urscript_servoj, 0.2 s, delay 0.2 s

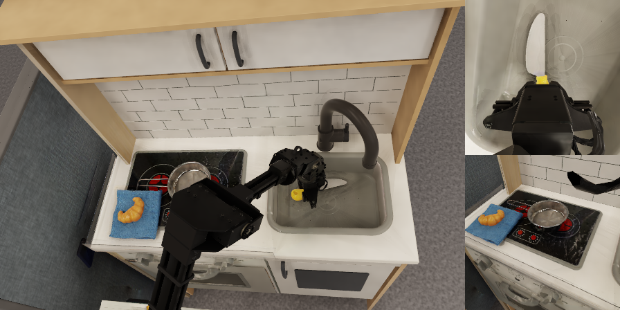R joints -31 42 -5 6 51 34, 351 -205 27, 7 3 -100, -94 -34 -8, 23. Camera 1 -237 808, 48 23 -85, 13 -97 -19
servoj([-0.5446, 0.7269, -0.0812, 0.1076, 0.8913, 0.5996])
rq_move(150)

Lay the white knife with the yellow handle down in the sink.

servoj([-0.5407, 0.7630, -0.0840, 0.1249, 0.8607, 0.5820])
rq_move(83)
